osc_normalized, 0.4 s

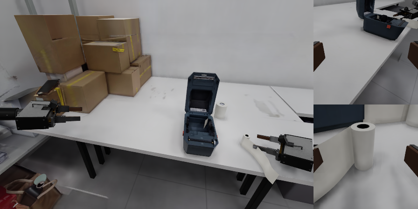R 598 -445 50, 63 74 -24, 76 -65 0, 74. L 606 313 199, 32 -92 -22, -93 -35 10, 74. Base. Camera 124 0 534, 85 0 -52, 0 -100 0

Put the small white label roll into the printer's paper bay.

[0.052, 0.071, -0.023, -0.007, -0.010, 0.008, -0.49, 0.000, 0.000, 0.000, 0.000, 0.000, 0.000, -1.00, 0.000, 0.000, 0.000]
